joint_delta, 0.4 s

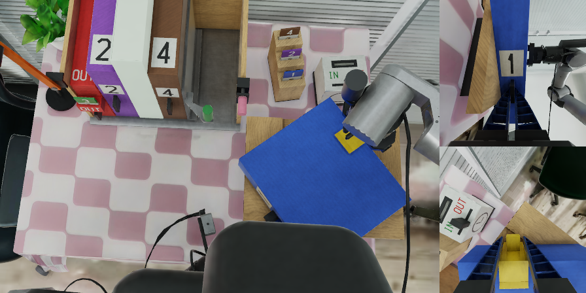R joints -56 -58 54 -102 -58 89 16, 402 -260 114, 16 -20 -97, -79 -62 0, 45. L joints -3 34 -80 -97 -124 41 -130, 189 -80 109, 65 -76 0, 0 0 100, 8. Camera 96 33 1106, 25 1 -97, 5 -100 0

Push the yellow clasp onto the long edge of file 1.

R500500499500500499500501 L502499501495501499506512
